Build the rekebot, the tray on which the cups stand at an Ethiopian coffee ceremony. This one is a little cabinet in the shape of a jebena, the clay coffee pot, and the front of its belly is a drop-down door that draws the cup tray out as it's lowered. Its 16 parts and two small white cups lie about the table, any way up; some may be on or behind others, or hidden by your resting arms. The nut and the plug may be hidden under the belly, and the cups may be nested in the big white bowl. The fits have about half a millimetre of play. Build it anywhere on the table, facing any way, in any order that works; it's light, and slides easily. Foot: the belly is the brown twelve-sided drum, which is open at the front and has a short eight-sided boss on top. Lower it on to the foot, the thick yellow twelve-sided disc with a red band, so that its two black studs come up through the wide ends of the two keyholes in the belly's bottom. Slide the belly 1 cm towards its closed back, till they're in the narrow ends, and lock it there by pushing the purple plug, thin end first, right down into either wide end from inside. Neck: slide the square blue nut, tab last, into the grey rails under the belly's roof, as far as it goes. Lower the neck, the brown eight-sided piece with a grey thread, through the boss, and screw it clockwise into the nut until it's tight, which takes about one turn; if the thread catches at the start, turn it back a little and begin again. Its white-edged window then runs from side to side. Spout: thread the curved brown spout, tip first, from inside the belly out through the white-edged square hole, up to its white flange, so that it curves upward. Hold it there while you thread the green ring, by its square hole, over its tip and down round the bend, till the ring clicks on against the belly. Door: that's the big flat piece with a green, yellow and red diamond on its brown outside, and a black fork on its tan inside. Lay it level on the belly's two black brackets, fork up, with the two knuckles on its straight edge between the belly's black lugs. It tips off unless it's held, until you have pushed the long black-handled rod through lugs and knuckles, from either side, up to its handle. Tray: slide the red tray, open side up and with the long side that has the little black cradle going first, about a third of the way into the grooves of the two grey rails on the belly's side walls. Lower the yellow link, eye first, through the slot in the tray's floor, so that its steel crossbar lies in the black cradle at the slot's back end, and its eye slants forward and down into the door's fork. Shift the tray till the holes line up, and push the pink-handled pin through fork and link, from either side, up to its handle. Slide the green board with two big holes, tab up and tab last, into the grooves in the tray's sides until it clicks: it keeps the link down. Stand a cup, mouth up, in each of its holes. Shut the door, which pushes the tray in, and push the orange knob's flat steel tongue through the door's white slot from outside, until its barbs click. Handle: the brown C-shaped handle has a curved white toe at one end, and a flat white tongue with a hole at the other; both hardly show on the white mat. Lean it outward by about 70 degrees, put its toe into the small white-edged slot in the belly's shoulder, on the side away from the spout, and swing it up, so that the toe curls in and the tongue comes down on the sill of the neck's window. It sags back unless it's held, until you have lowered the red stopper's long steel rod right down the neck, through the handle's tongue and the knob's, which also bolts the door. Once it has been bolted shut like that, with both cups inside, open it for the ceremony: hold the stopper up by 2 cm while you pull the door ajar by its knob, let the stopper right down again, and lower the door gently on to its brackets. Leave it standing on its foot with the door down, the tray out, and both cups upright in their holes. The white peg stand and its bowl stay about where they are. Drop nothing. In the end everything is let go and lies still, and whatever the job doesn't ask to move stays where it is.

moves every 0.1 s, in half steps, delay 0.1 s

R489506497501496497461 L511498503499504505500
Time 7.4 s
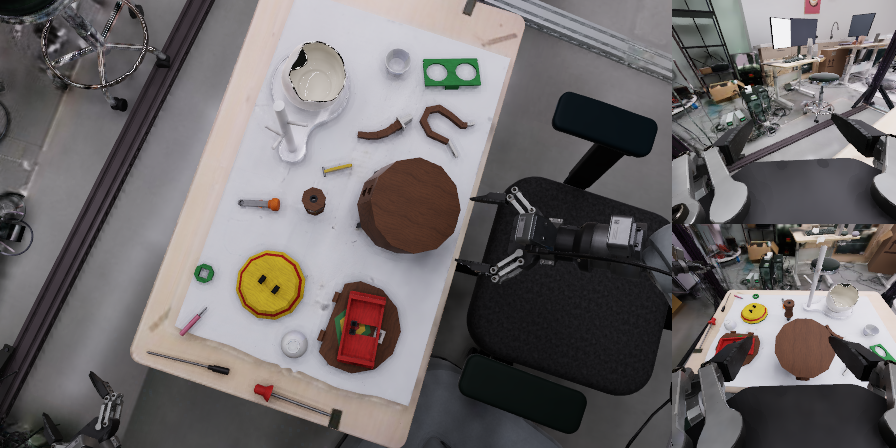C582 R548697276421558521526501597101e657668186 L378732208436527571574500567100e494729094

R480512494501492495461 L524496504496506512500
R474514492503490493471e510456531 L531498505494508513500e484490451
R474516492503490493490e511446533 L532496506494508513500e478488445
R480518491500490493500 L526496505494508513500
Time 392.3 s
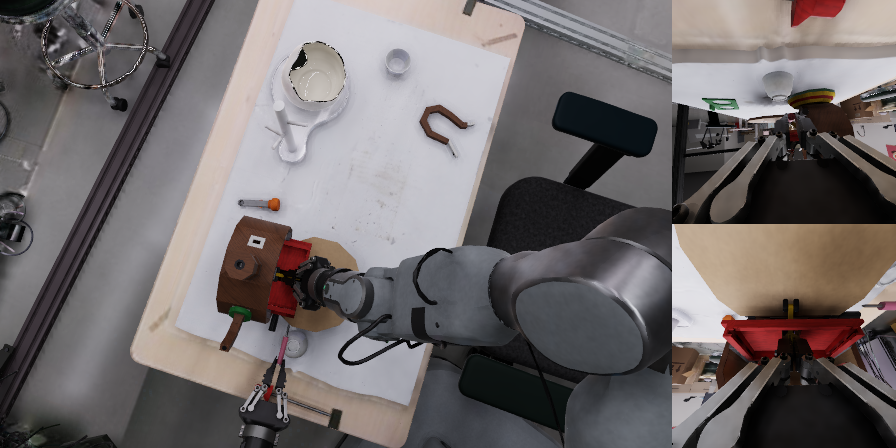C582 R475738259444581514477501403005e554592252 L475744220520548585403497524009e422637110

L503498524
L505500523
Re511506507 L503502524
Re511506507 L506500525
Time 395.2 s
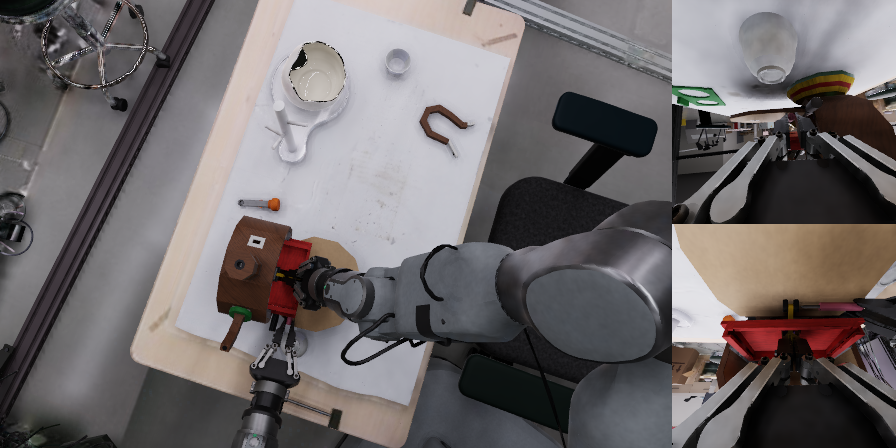C582 R475738259444581514476501403005e557594254 L479744238520548586403497524009e424641125

L501500509
L503498512
L505498511
L505500511
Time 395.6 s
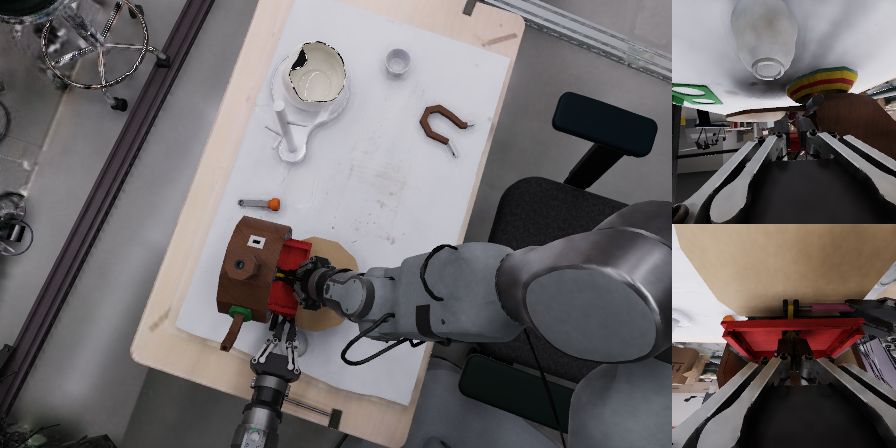C582 R475738259444581514476501403005e557594254 L479744240520547586403497524009e424642126

L504500514
L502500511
L502500503
hold
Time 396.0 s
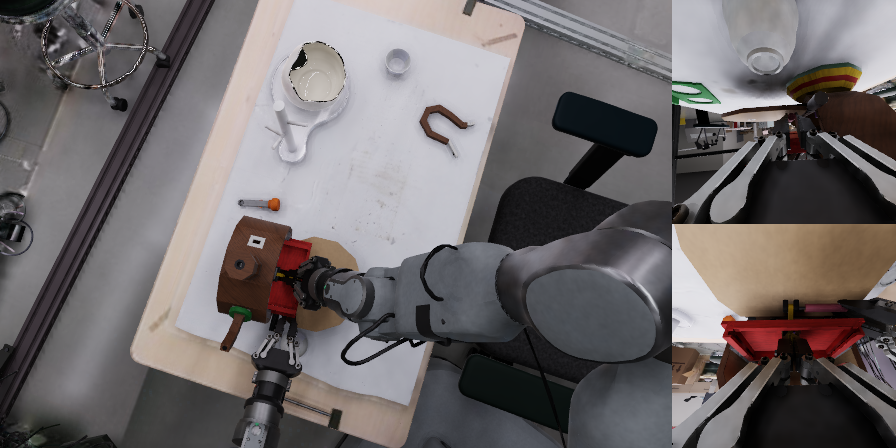C582 R475738259444581514476501403005e557594254 L479744242520547586403497524009e425643128

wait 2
L501500506
L505500511
L506500513
L504500514
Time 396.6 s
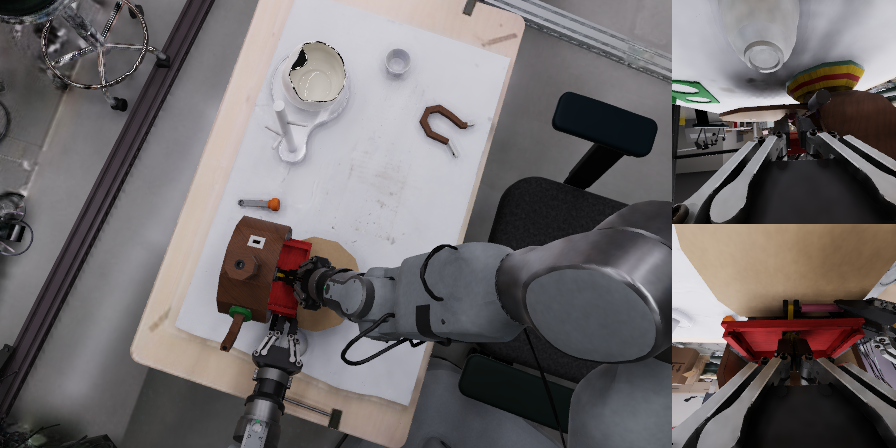C582 R475738259444581514476501403005e557594254 L480744244520547586403497524009e425643129

L502500508
hold
hold
hold
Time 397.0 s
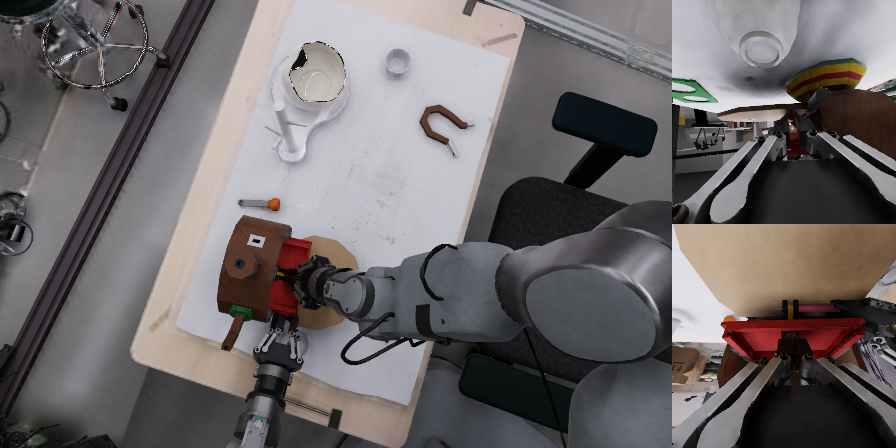C582 R475738259444581514476501403005e557594254 L480744245520547586403497524009e425643130

hold
hold
R501500497498500501514
R501500497498500501505
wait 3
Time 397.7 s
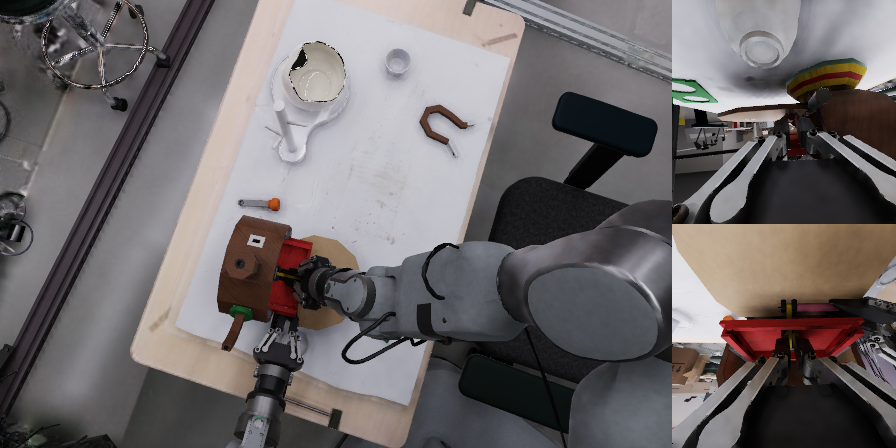C582 R475738259443581514476500403009e557594254 L480744245520547586403497524009e425643130

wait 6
R506492499
R512482497
R516478495
R517478497
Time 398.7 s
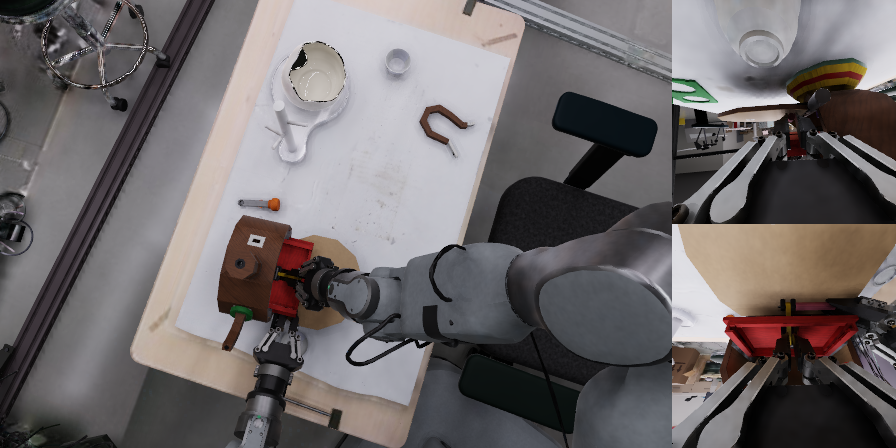C582 R476735258443581514476500403009e559592253 L480744245520547586403497524009e425643130

R518476499
R519476500
R518476499
R520476497e542490496
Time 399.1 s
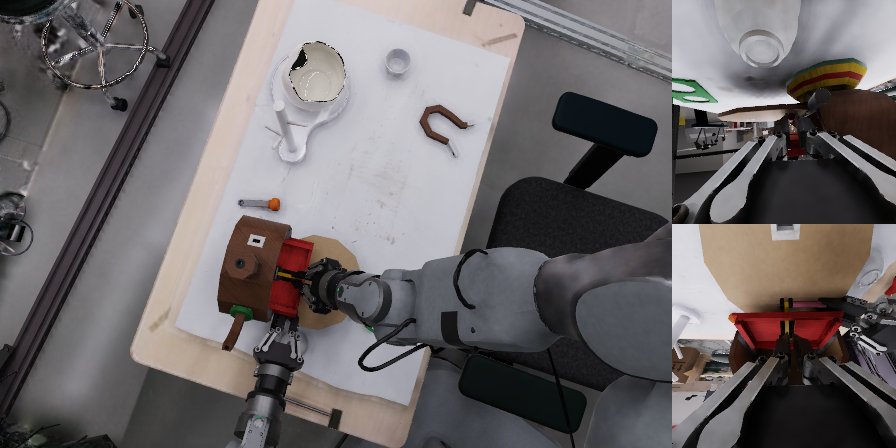C582 R480731257443581514476500403009e565588251 L480744245520547586403497524009e425643130

R516480500e541494498
R508490502501500502536
R502496503503500501536
R502500503502502499525
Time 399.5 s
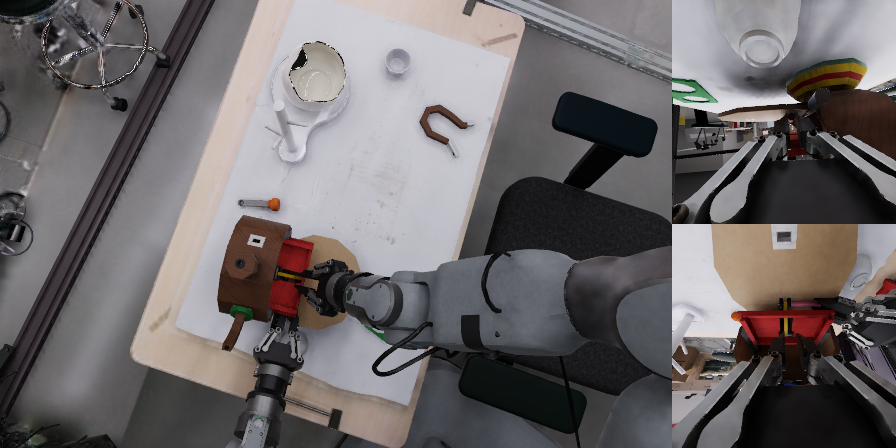C582 R482728256443581513477500403027e570587251 L480744245520547586403497524009e425643130

R500500504500500500508
R500498504
R501498506
R499500505
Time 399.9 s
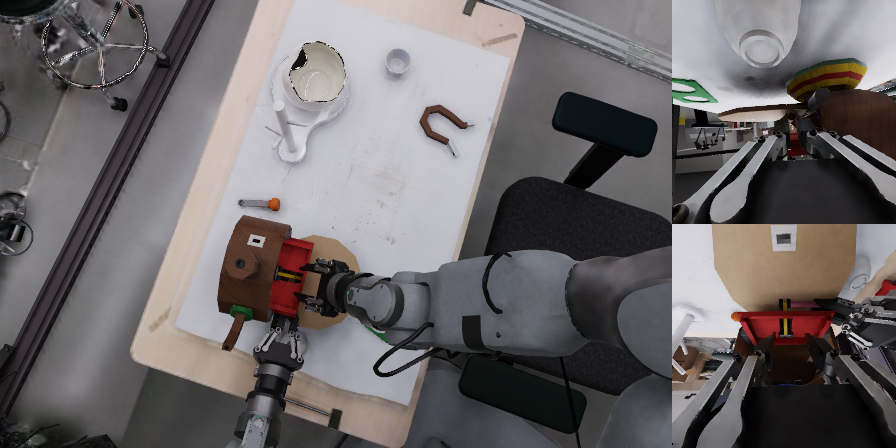C582 R482727256443581513477500403044e570587251 L480744245520547586403497524009e425643130

R500500504
R500500504
R500500504
R499500505
R501500506
R500500507
R500500504
R500500504
R500500504
R500500504
R500500504
R500500504
hold
R501500497496504500500e507502503
R501498478483514506500e529514513
R495490454466524514500e560532525
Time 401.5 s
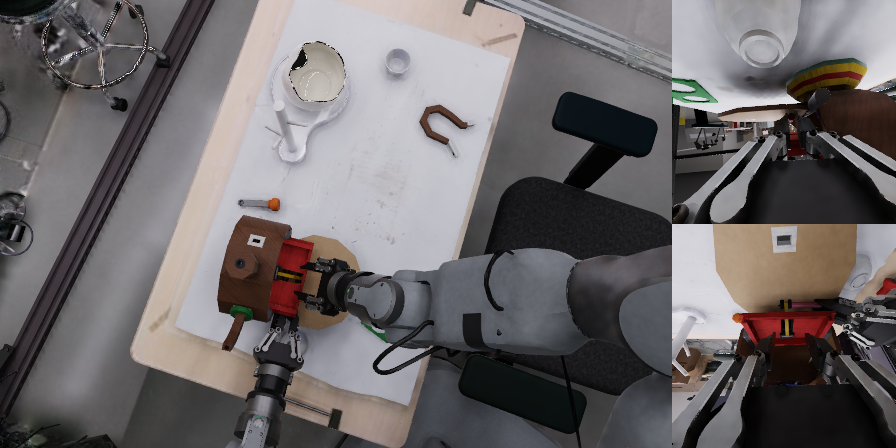C582 R483728256443581513474497403044e573588252 L480744245520547586403497524009e425643130

R490482429450532519500e587550531
R479466412437536524500e606566532
R467442403427538530500e616582525
R458420404423536535500e619596519
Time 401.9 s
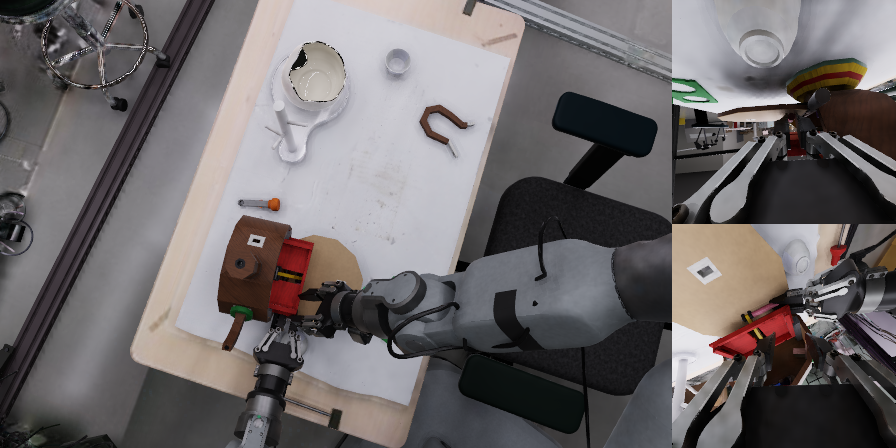C582 R480723242433574497455456422044e590600257 L480744245520547586403497524009e425643130

R451398413424534537500e613608509
R453384426426532536500e602612499
R457376442431526537500e587606489
R469384460443520533500e569592486
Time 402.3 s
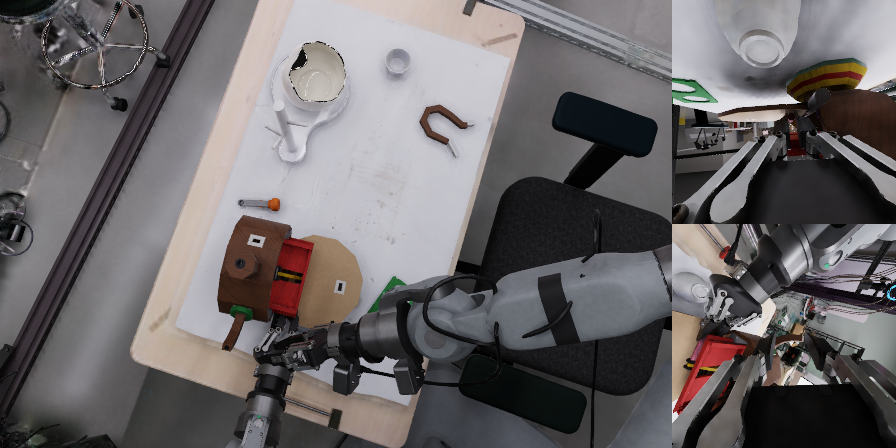C582 R471702226414548483458414472044e612621259 L480744245520547586403497524009e425643130

R481408476457514526500e549572484
R489440486475508517500e527544491
R496478493490502506500e510518497
R498492497
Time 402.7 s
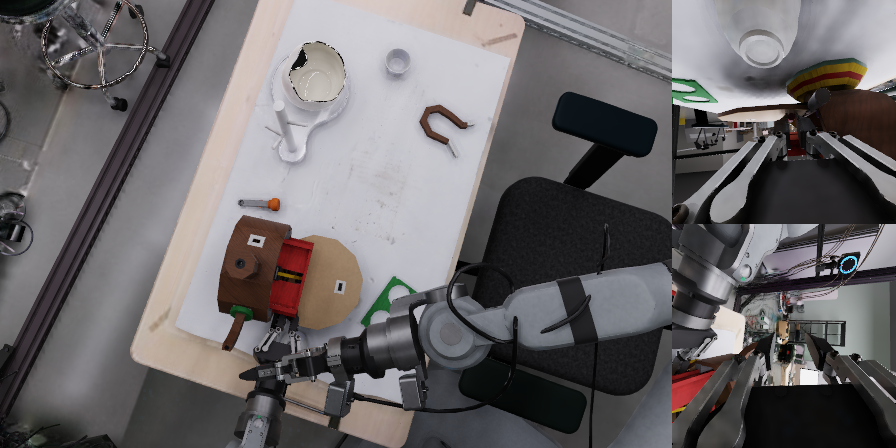C582 R467687221406529480471404500044e621634256 L480744245520547586403497524009e425643130

hold
hold
hold
R501502502497502499500e503508498
R504510502486508499500e511524495
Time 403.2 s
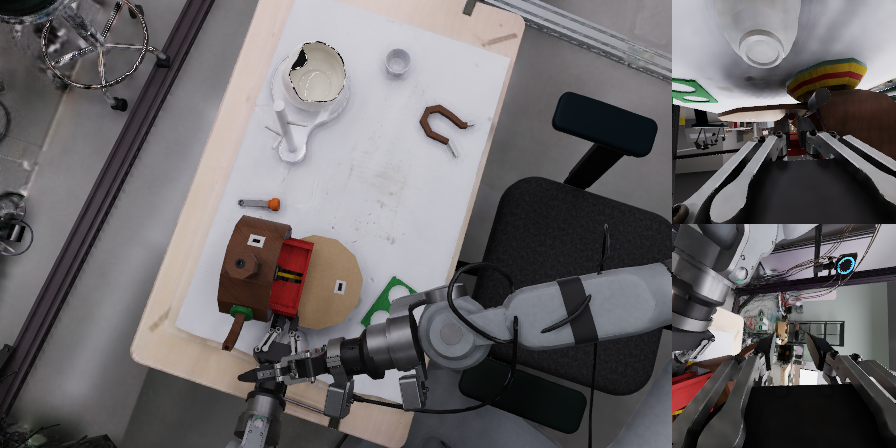C582 R467686221406528480471404501044e622635256 L480744245520547586403497524009e425643130

R510520505469516500500e523546488
R518532510456524501500e535566476
R527546521443532499500e547580462
R540562532434540496500e561588442
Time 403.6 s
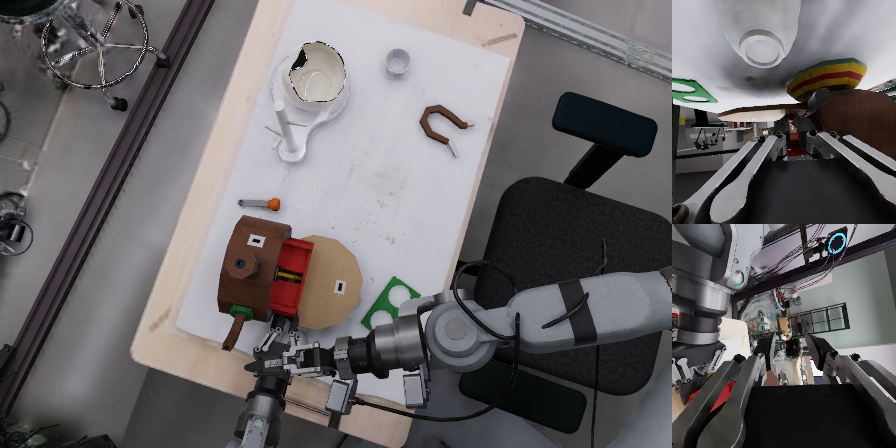C582 R469691224404524487474408528044e627645252 L480744245520547586403497524009e425643130

R552576536431546495500e568588423
R570592542429552492500e573574401
R590610544427558488500e576560383
R608620539429562487500e576538367
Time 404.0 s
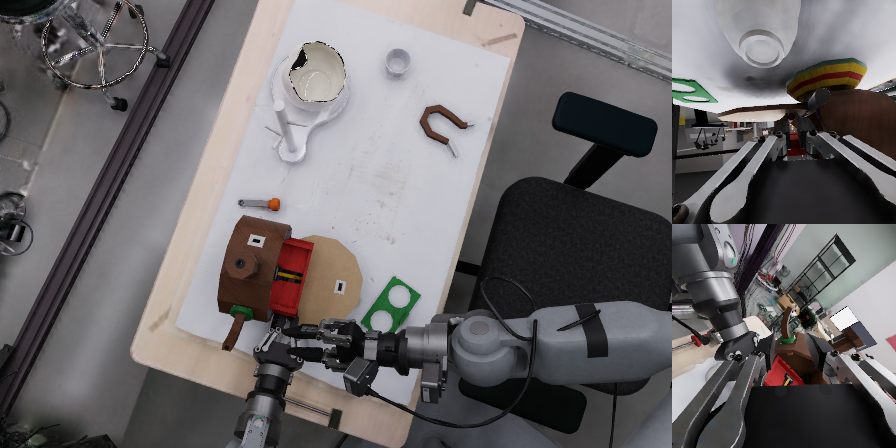C582 R482708233404527509490436576044e642661234 L480744245520547586403497524009e425643130

R628628530431564483500e570516354
R643630516436564480500e561494350
R649620503445560479500e548476356
R648606489453556480500e535462366
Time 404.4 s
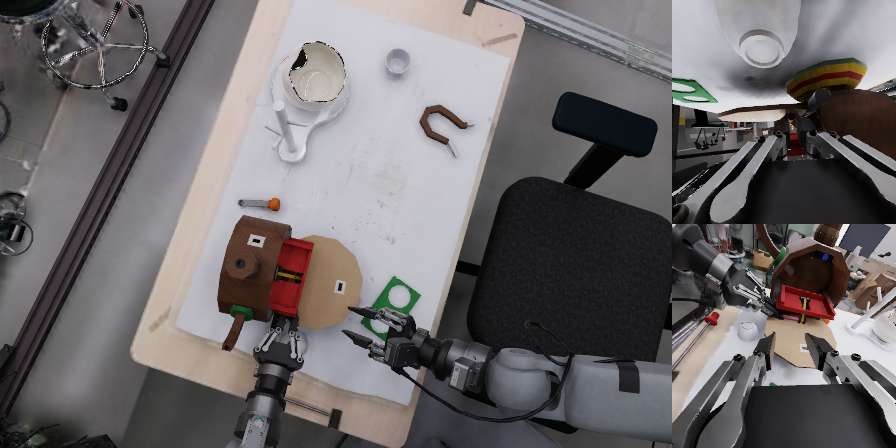C582 R509734238419548534526478594044e655664206 L480744245520547586403497524009e425643130

R639588483460550480500e524456382
R618568475469540484500e514456405
R590546478478530487500e507464430
R553526484486518492500e503478458
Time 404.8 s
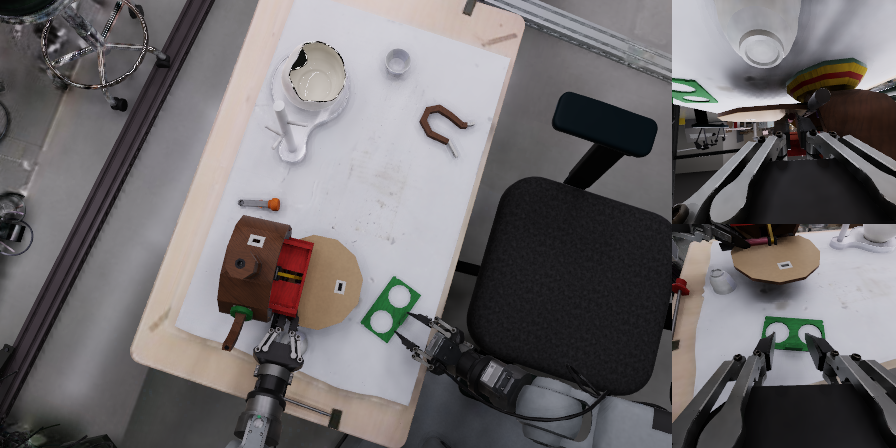C582 R535751235439567542555497583044e660657184 L480744245520547586403497524009e425643130

R519508493493506497500e501490486
hold
hold
hold
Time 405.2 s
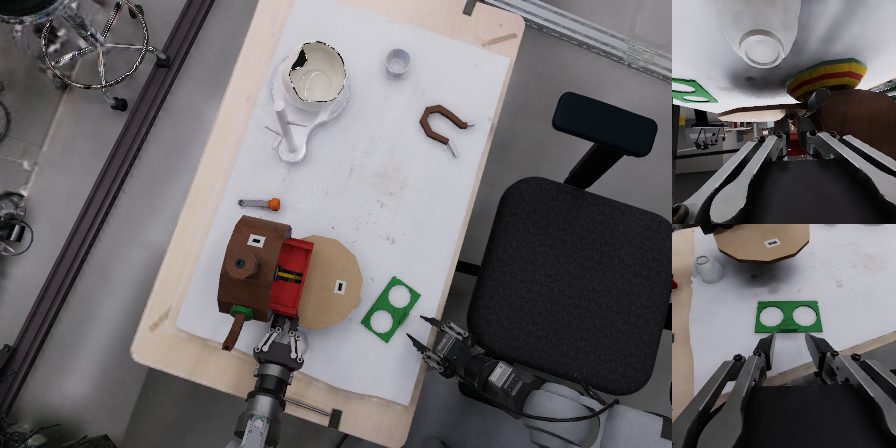C582 R540753234443570542560500580044e660655179 L480744245520547586403497524009e425643130

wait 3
R497506502
R494510506
R492512507
R494512506
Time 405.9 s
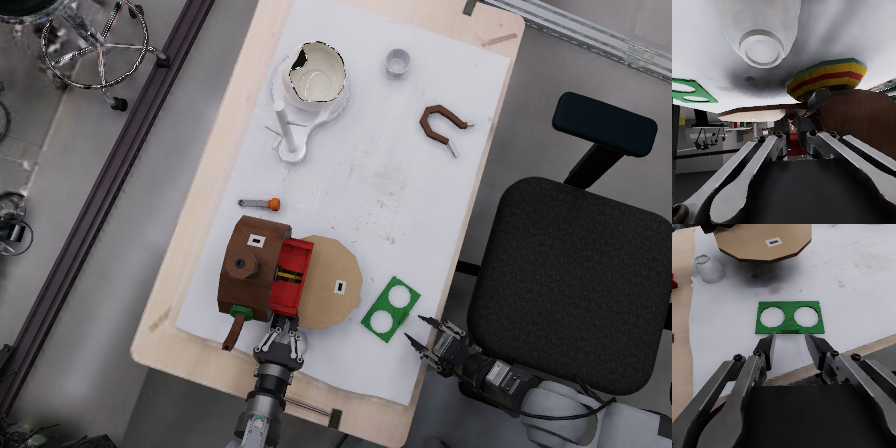C582 R539754234443571542559500581044e660656180 L480744245520547586403497524009e425643130

R494512506
R496510505
R496510505
R498508504
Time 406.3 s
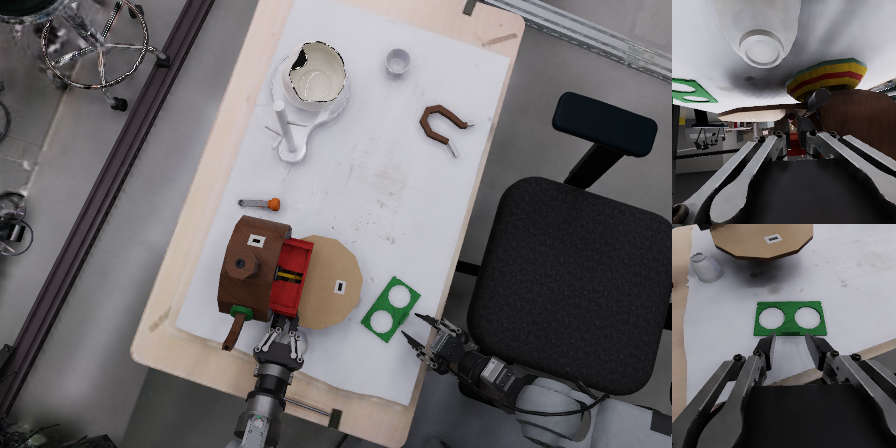C582 R537755235443571542559500581044e659659181 L480744245520547586403497524009e425643130

R499508505
R496508505
R496508505
R496508505
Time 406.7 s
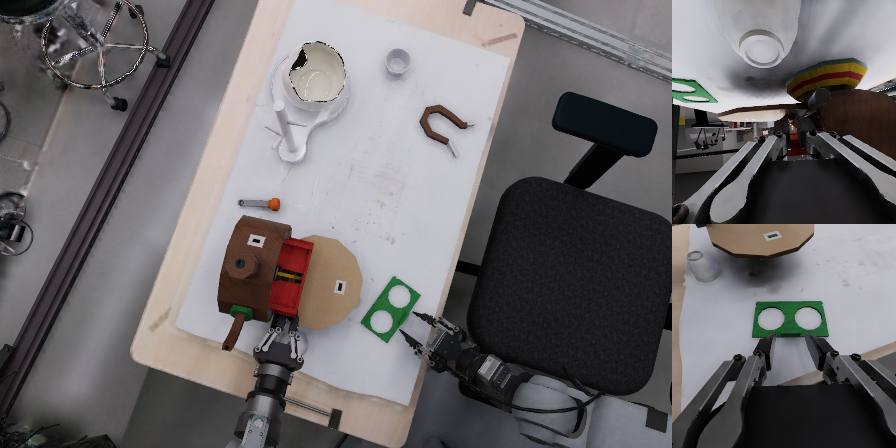C582 R536757236443571542559500581044e659662182 L480744245520547586403497524009e425643130

R496510505
R496510505
R496508505
R496508505
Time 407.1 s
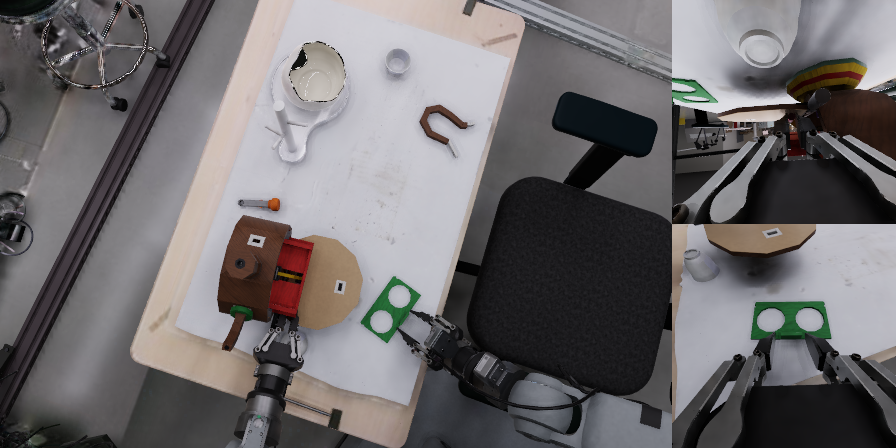C582 R535758237443571542559500581044e658664183 L480744245520547586403497524009e425643130

R498506504
R499504503500500500460
R501504502500500500460
R501502502500500500467
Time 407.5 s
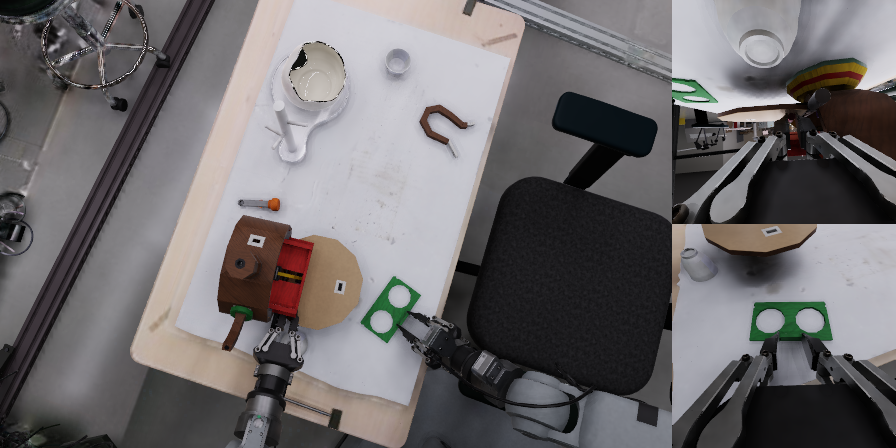C582 R535759237443571542559500581031e658665183 L480744245520547586403497524009e425643130

R501502502500500500472
R501502502500500500472
R501502502500500500472
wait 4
R502490499
R502478499
R499468498
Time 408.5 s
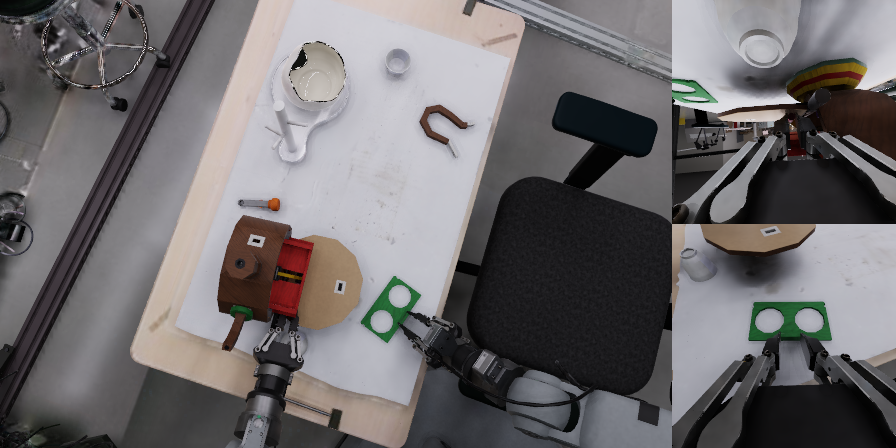C582 R535758237443571542559500581029e658664183 L480744245520547586403497524009e425643130

R497464499
R497472499
R497472502501496502490
R498468504500492500490
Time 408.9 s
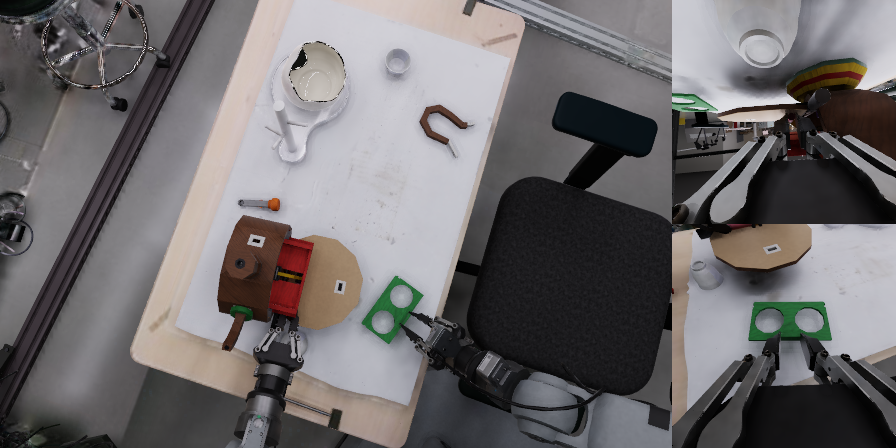C582 R535753237443571541559500581029e659660183 L480744245520547586403497524009e425643130

R498466504502492499490
R496464505503492501490
R496472500501494502490
R493474504500492500490
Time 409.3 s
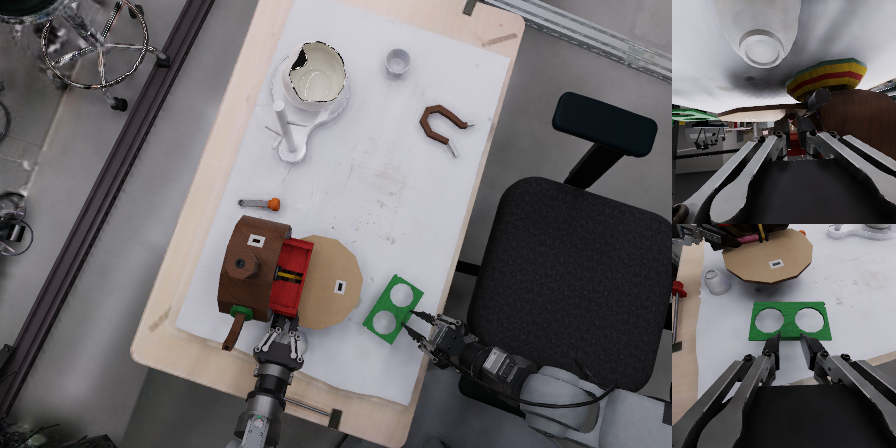C582 R535747238441571539555500584029e660655184 L480744245520547586403497524009e425643130

R487474506500490500490
R484470512503490501490
R484470508501490502490
R487476506501492502490
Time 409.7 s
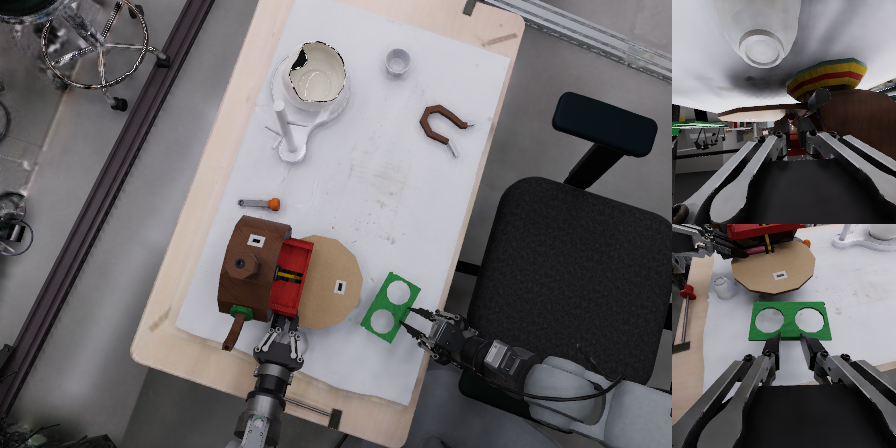C582 R533743240438571535549500587029e660653186 L480744245520547586403497524009e425643130

R485478507502492499490
R481478507502490499490
R474474511501490502490
R475476513501490502490
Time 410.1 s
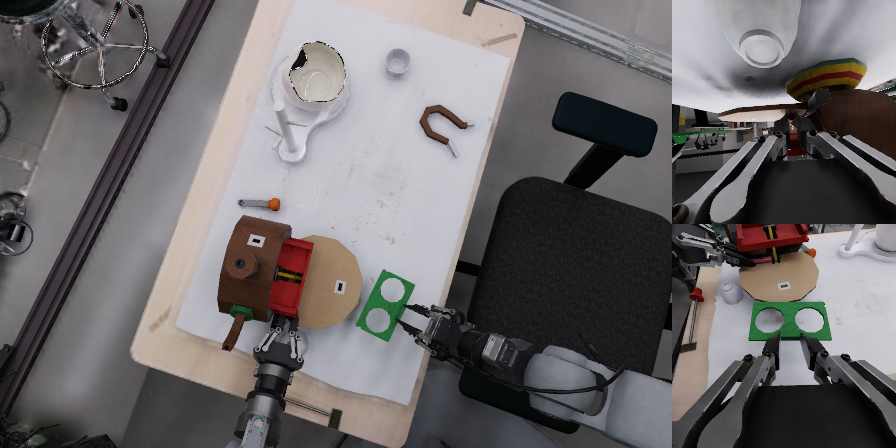C582 R530739241437571531544500590029e660653190 L480744245520547586403497524009e425643130

R481482511503492501490e498490539
R481484511503494501490e497488544
R480486510500492500490
R477484512502490499490
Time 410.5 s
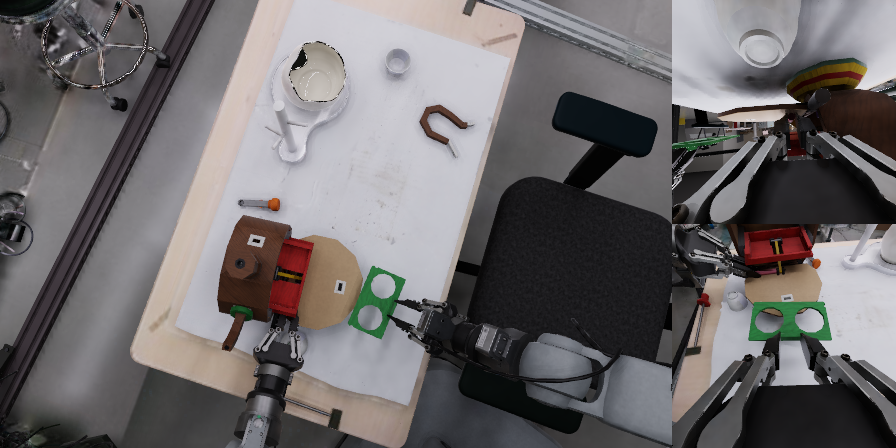C582 R526736243434571527539501592029e659652198 L480744245520547586403497524009e425643130

R476484515503490501490
R480486510501494502490e492488540
R481490511500494500490e490484548
R476492510502492499490
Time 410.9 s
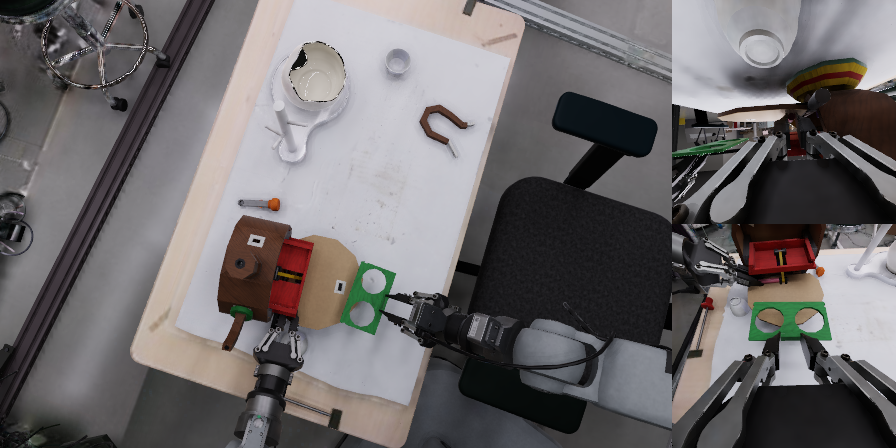C582 R522733245433570523534501594029e657652205 L480744245520547586403497524009e425643130

R475492513502492499490
R472490512501492502490
R478492511e486488542
R480494510502496499490e483482545
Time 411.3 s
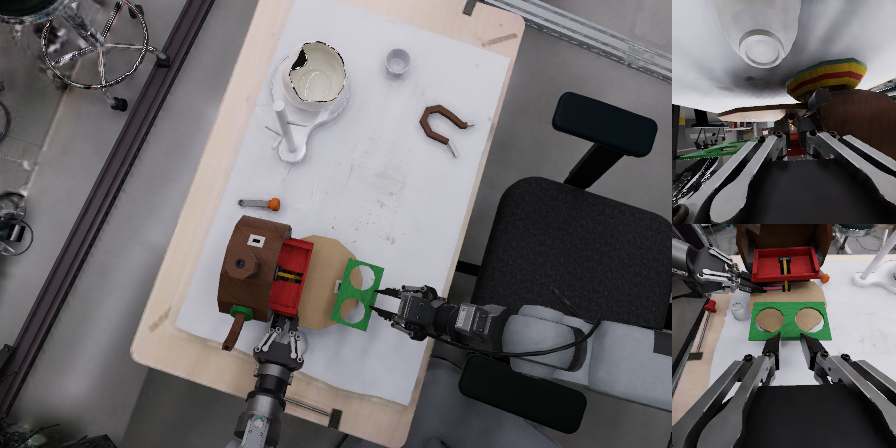C582 R517732248432570520529500596029e655652214 L480744245520547586403497524009e425643130

R479498508502494499490
R479498508
R481498507500496500490
R480496505
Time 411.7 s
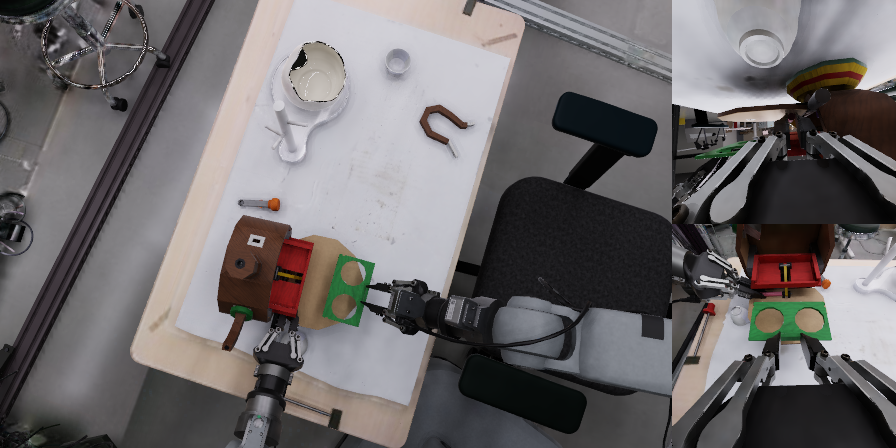C582 R513732249431570518526500597029e652650222 L480744245520547586403497524009e425643130

R484496508500496500490e484486531
R487498506e488484526
R490500503
R489500502
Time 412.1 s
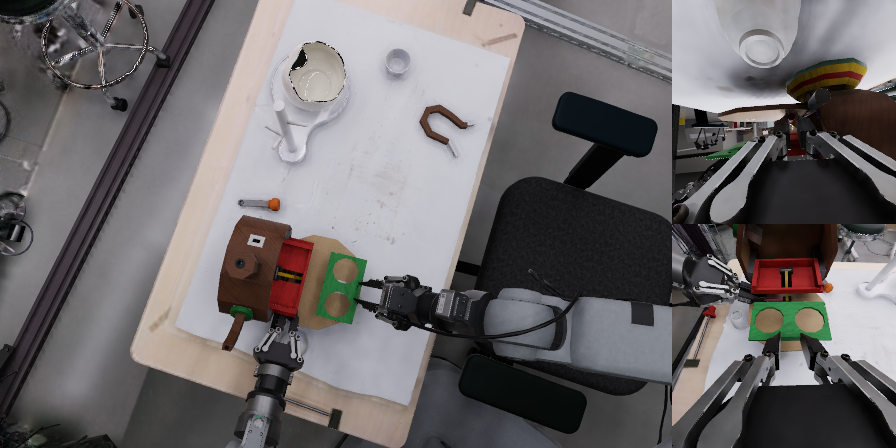C582 R510731251431571517524500597029e649649228 L480744245520547586403497524009e425643130

R488498503
R489498502501498502490
R489498502
R490500499e488490519
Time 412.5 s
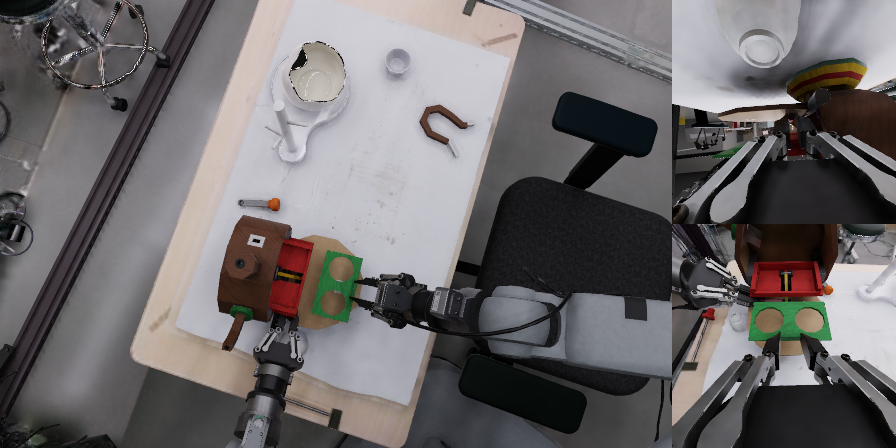C582 R508731252431570517523500597029e647649230 L480744245520547586403497524009e425643130

R488498500e486488520
R491500501
R491500501
R491498501500498500490
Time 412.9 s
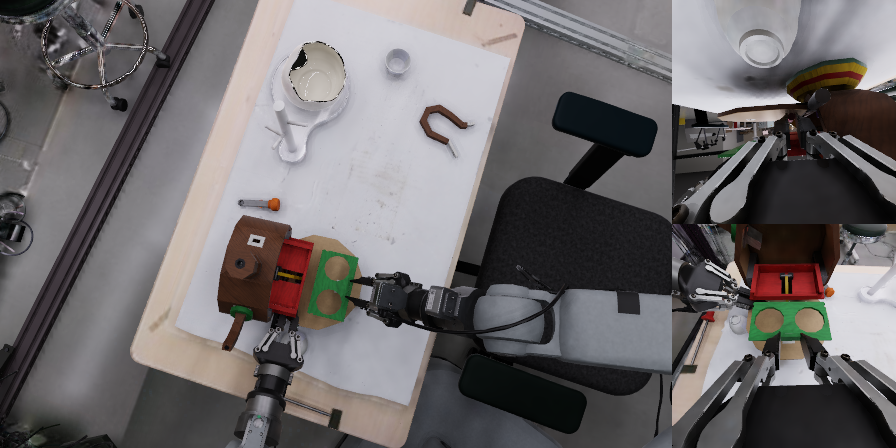C582 R506731252431570516523500597029e645647234 L480744245520547586403497524009e425643130

R491498501
R489498502
R489498502
R493500500
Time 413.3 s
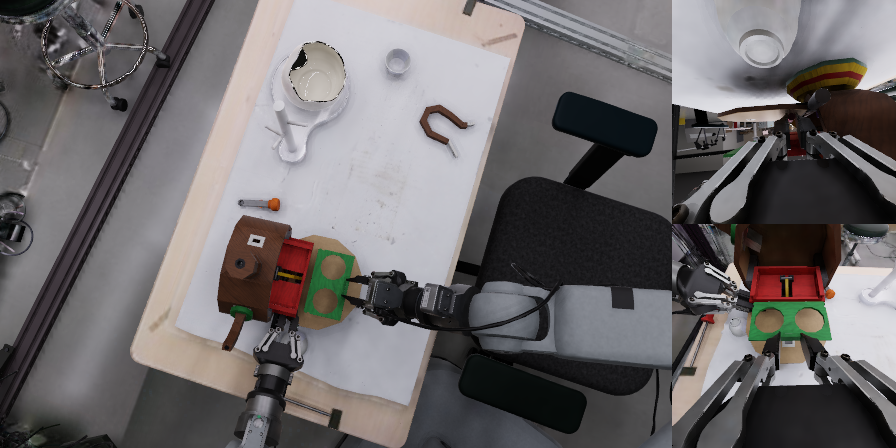C582 R504731252431570516522500597029e644647236 L480744245520547586403497524009e425643130

hold
hold
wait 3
R495498499
R492500498
